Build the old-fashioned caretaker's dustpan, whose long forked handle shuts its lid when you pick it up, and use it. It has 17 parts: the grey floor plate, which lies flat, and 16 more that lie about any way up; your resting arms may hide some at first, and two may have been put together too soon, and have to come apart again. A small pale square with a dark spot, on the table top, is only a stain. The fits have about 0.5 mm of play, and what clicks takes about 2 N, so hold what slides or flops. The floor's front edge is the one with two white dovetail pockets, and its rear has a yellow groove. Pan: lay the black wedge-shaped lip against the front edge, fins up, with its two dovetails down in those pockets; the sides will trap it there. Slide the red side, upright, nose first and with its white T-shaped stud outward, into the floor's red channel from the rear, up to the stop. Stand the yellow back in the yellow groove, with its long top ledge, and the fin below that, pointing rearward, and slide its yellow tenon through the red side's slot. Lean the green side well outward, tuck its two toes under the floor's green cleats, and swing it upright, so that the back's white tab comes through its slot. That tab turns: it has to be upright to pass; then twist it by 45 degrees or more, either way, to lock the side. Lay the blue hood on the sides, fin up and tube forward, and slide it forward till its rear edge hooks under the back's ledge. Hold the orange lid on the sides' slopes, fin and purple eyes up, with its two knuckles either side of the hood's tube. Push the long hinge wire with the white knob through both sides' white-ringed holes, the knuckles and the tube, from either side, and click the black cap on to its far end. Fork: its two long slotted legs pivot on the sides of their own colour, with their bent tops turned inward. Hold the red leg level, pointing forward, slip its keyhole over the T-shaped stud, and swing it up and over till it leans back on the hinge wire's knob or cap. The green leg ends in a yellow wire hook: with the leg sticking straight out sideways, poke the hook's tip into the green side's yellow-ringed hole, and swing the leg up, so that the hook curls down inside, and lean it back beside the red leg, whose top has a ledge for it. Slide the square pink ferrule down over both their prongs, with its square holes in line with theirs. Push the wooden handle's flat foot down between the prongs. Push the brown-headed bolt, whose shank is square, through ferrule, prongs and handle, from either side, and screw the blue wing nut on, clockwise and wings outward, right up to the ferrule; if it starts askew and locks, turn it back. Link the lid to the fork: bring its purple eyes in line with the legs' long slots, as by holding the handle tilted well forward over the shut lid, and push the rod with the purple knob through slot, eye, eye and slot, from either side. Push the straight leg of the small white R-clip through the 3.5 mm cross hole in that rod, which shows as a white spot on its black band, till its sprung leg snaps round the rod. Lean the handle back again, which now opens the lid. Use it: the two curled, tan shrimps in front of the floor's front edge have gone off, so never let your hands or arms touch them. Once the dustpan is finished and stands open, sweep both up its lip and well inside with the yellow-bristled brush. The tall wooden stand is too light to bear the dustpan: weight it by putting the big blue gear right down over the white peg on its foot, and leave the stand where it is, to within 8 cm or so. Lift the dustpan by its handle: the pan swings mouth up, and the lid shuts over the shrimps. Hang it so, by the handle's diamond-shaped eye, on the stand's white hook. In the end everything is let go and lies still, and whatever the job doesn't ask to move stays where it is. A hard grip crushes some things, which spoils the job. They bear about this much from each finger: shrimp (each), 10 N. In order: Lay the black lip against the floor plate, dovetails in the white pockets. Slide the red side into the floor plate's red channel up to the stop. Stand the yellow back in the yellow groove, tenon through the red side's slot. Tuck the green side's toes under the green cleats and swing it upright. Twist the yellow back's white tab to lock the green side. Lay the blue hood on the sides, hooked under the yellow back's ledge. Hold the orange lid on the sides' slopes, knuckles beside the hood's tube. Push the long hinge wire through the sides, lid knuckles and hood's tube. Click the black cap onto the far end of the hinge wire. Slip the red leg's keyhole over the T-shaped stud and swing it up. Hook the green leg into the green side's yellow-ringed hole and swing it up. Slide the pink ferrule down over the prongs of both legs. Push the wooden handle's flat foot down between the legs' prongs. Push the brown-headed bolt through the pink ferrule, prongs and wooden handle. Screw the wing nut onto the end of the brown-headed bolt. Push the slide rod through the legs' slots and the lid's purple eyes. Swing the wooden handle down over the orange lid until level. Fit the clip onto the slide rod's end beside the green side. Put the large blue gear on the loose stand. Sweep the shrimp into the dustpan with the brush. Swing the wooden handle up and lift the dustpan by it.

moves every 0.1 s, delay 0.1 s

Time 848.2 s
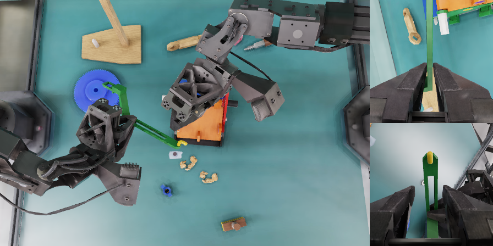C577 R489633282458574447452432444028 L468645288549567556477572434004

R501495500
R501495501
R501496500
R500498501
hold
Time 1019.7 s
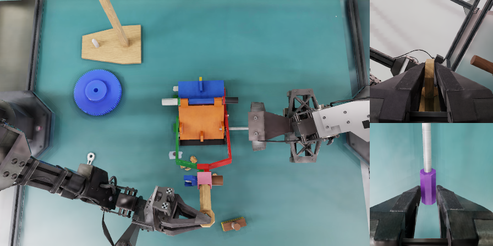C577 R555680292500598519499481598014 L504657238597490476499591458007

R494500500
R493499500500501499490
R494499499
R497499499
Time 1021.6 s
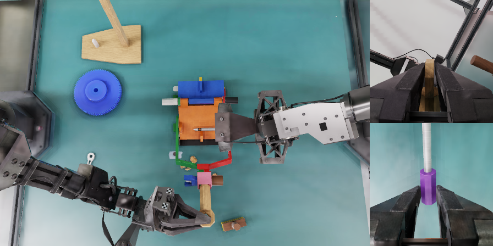C577 R540680291501598519499481598014 L504657238597490476499591458007

R491499500
R491500500
R492500500
R493500500
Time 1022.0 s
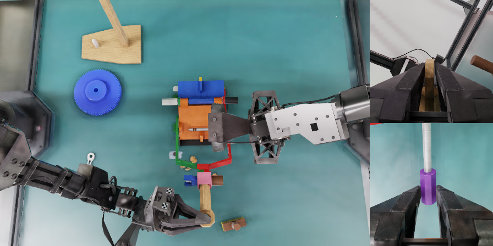C577 R536680291502598519500481598014 L504657238597490476499591458007

R496499500
hold
hold
hold
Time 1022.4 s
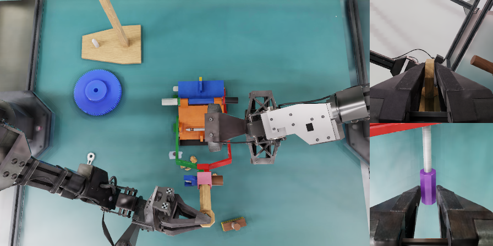C577 R535680291502598519499481598014 L504657238597490476499591458007

hold
R497500500
R494500500
R492500499
R492501500
R492500499
R492500499500500499490
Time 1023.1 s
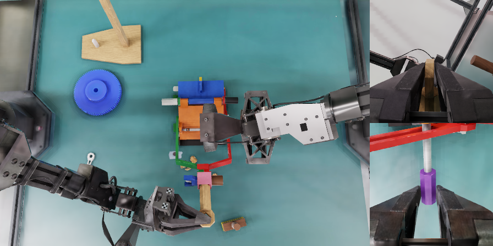C577 R533680291502598519499481598014 L504657238597490476499591458007

R495500500
R498500500
hold
hold
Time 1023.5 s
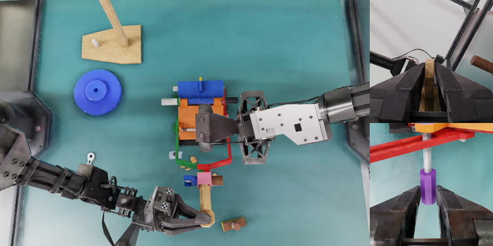C577 R531680291503598519499481598014 L504657238597490476499591458007

hold
R497501500
R494501500
R493501500
R494500500500499500490
R494500500
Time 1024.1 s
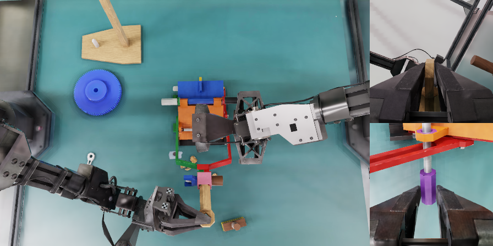C577 R529681291503598519499481598014 L504657238597490476499591458007

R493500500
R496501500
R498500500
hold
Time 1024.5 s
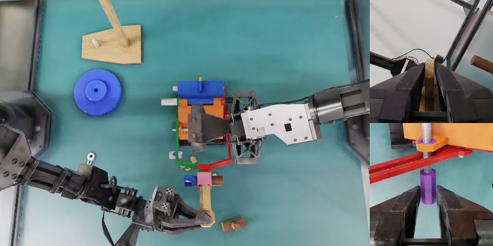C577 R527681291503598519499481598014 L504657238597490476499591458007

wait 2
R498500500
R495500500
R494500500500500498490
R494500499
R494500499500500498490
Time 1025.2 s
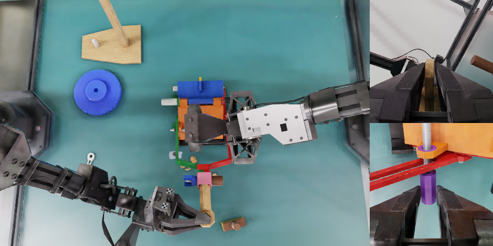C577 R526681291503598519498481598014 L504657238597490476499591458007

R494500500500499498490
R496500500
hold
hold
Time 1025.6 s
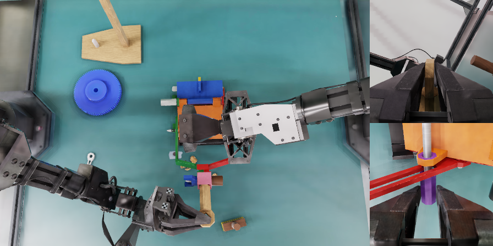C577 R524681292505598519497481598014 L504657238597490476499591458007

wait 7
R500500500
hold
L500500500500500500514
L500500500500500500512
L500500500500500500508
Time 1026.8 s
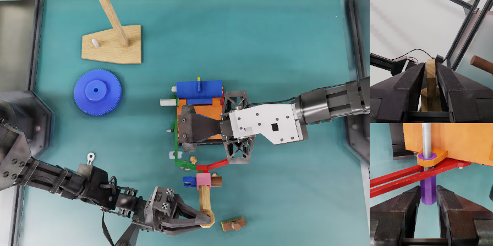C577 R524681291505598519497481598014 L504657238597490476499591458014

hold
hold
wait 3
L493501501
L488501503
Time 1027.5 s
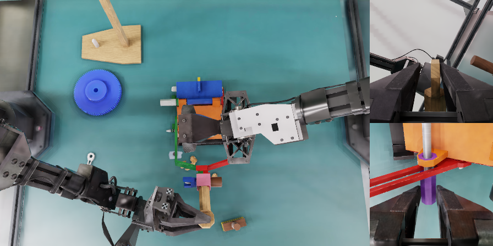C577 R524681291505598519497481598014 L503657238597490476499591458018

L486502504
L487501503
L489500503
L490501502
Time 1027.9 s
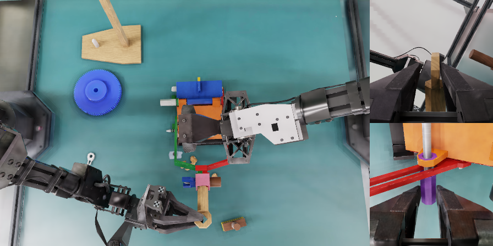C577 R524681291505598519497481598014 L499657239597490476500591459018

L490501503
L490502502
L490501503
L493501502
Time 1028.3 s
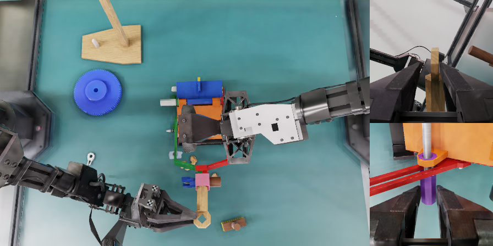C577 R524681291505598519497482598014 L497658240597490476500591459018

L496501501
L498501501
L498501501
L498501501
L498501501
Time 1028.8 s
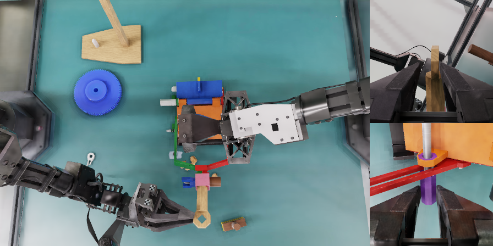C577 R524681291505598519497482598014 L496658240597490476500591459018

hold
hold
hold
hold
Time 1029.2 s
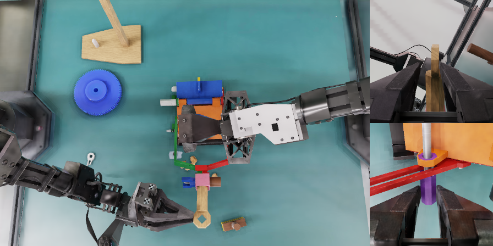C577 R524681291505598519497482598014 L495658240597490476499591458018

L494491507499497501540
L487482515499493501540
L487480525499487503539
L490483533499484505520
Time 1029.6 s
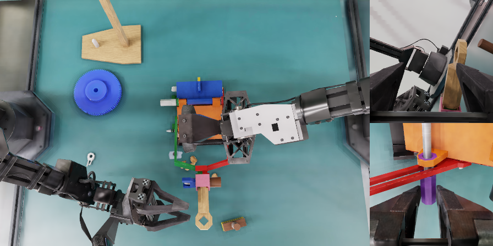C577 R524681291505598519497482598014 L493653244598490482501590457057

L494490527500487504508
L496494530499486506500
L496497536498484507500
L497499526498488506500
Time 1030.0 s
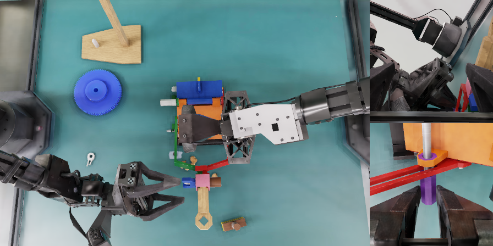C577 R524681291505598519497482598014 L490648254600495500505589455070

L496501526498488507500
L495502532496485509500
L492504537494483510500
L491507538493483511500
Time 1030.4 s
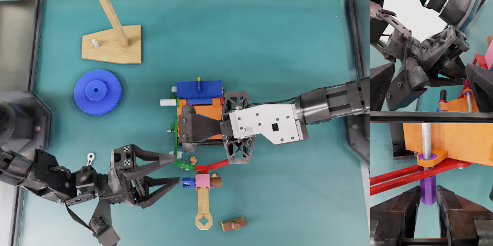C577 R524681291505598519497482598014 L488647265598503517506587451070

L490511536492484512500
L490512535491485512500
L488515531489486512500
L487517528488486512500
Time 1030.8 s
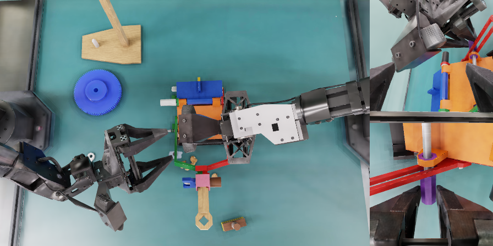C577 R524681291505598519497482598014 L484649278591520536506580441070

L487518523487488512500
L487519520486489512500
L488520516485490511500
L489521513484491511500
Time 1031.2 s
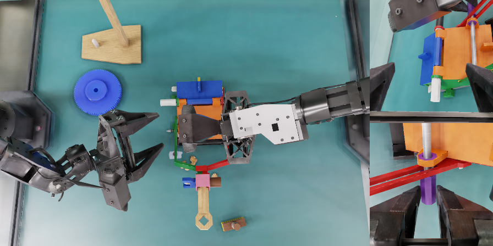C577 R524681291505598519497482598014 L479654285582538543507569428070

L490522508483492510500
L492522506482493509500
L495523502482493508500
L496524500481494507500
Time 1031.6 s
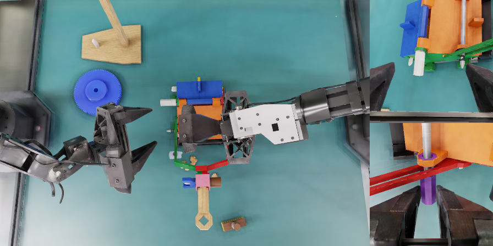C577 R524681291505598519497482598014 L475660288574553541508554416070

L500527499482495506500
L503527498484495505500
L504525499488497505500
L504524499492499504500
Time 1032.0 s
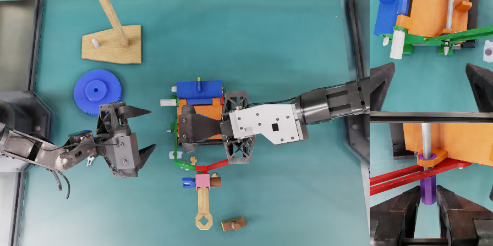C577 R524681291505598519497482598014 L474667288568565534513535407070

L504521500495500504500
L504519500498500504500
L503517500499501504500
L503516500499501503500
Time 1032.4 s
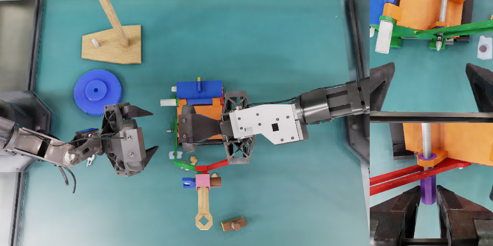C577 R524681291505598519497482598014 L474672288565569531514529405070

L503516501499501503500
L503515501499501503500
L502516501499501503500
L502513501499501503500
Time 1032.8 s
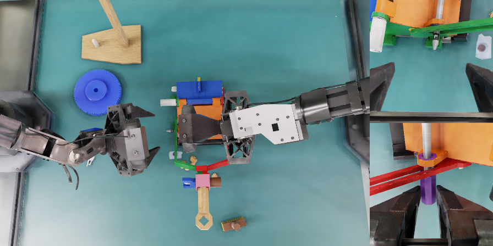C577 R524681291505598519497482598014 L475676288565571529514526405070

L501511500500501503500
L501508500501501503500
L501508500
L501507500
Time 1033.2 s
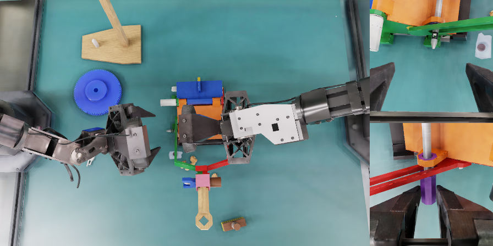C577 R524681291505598519497482598014 L475676289564571529515525404070

L502507500
L502504500
L502502500
hold
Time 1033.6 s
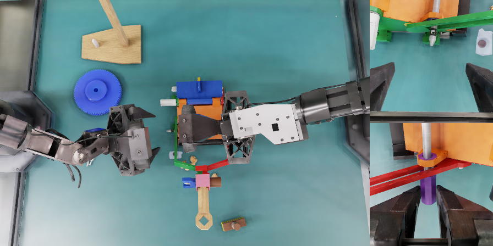C577 R524681291505598519497482598014 L475678289563572529513527404070

hold
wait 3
R500500500500500499514
R500501500500500499512
R499500500500500500509
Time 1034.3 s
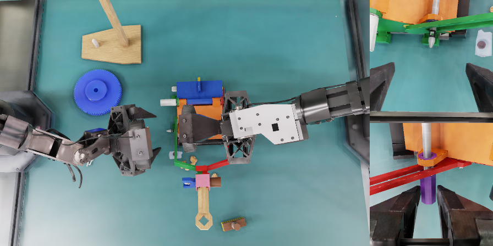C577 R524681291506598519497481598020 L475678288563572529513527404070

hold
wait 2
R499492498
R498484497
R496475496
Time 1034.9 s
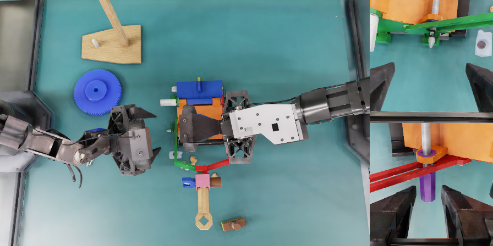C577 R525680292508598519497481598025 L475678288563572529513527404070

R494469494
R494475495500499503500
R495484495500499503500
R496491497
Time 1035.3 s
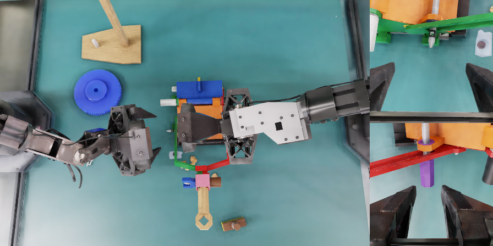C577 R525674291508598519497481598025 L475678288563572529513527404070

R496492498
R496492498
R496492498
R496493498
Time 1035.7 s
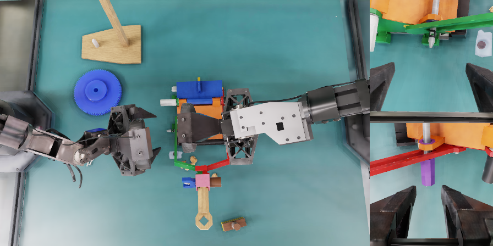C577 R524674290507598519497481598025 L475678288563572529513527404070

R498496499
R499498500
hold
hold
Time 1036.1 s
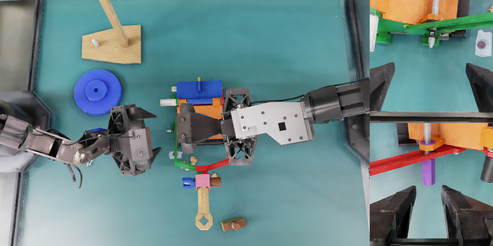C577 R524672290506598519497481598025 L475678288563572529513527404070

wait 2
L501497496493499497463
L503493492486498494463
L502490488481497493476
L498491487480497494495
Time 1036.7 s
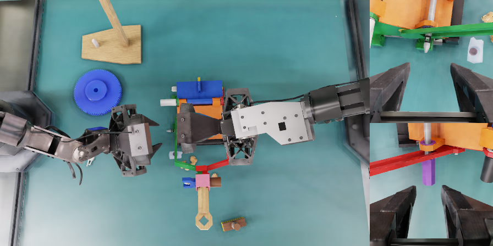C577 R524672290506598519497481598025 L477676286566572521517512402034

L496492486479497495500
L494493485479498496500
L492494485479498498500
L490495485479498500500
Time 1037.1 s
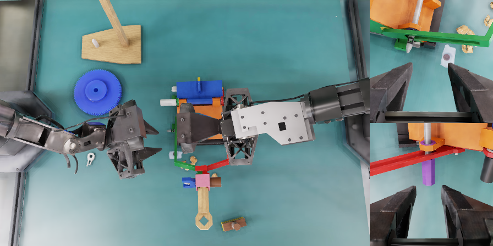C577 R524672290506598519497481598025 L476674282570571507522488403034

L488496484479498503500
L485497484479498504500
L483499485479497506500
L481501486479496508500
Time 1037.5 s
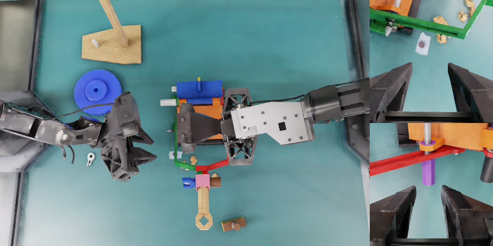C577 R524672290506598519497481598025 L473672277569572491526463411034

L479503487480495511500
L477503488482495512500
L474506490486496514500
L473508492487496516500
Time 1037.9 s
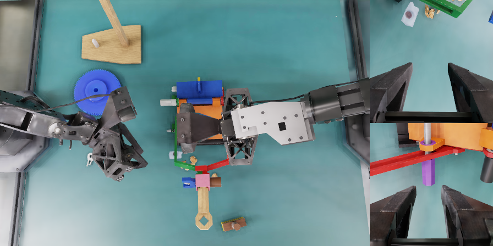C577 R524672290506598519497481598025 L466672272560576476541445428034

L472509495488495517500
L472509496489494518500
L471509498490492518500
L471509500491492519500
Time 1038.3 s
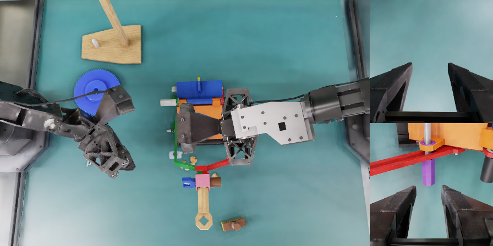C577 R524672290506598519497481598025 L458674270546583469559445441034

L470510502493491520500
L470510503495491520500
L471509505497491520500
L471508507498490520500
